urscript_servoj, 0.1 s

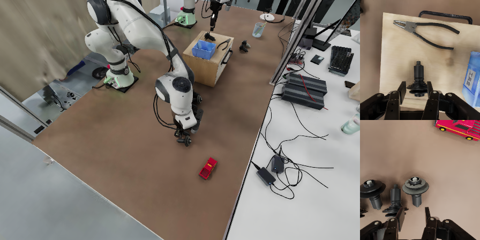R joints -16 33 -5 -100 2 133 -33, 620 -761 98, -1 -2 -100, 20 -98 2, 41. L joints -47 34 -5 -69 2 101 -62, 464 -24 299, -2 0 -100, 19 -98 0, 42. Camera 845 -1142 858, -29 49 -82, 87 49 -2
servoj([-0.2850, 0.5812, -0.0836, -1.7536, 0.0324, 2.3215, -0.5694]) # right
rq_move(136) # right
servoj([-0.8219, 0.5942, -0.0919, -1.2082, 0.0406, 1.7639, -1.0785]) # left
rq_move(133) # left

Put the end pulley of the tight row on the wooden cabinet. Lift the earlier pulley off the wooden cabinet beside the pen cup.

servoj([-0.2959, 0.6120, -0.0701, -1.7175, 0.0530, 2.3153, -0.6004]) # right
rq_move(133) # right
servoj([-0.8224, 0.5967, -0.0965, -1.2105, 0.0573, 1.7733, -1.0882]) # left
